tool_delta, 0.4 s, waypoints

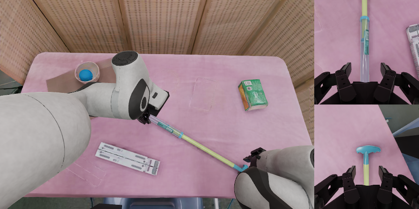R 338 666 12, 0 100 0, -53 0 -85, 51. L -13 661 223, 20 97 -14, -52 -1 -85, 64. Camera 762, 1 93 37, 100 -1 0

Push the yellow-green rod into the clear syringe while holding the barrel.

R500499500500500500499 L502492506501501501501
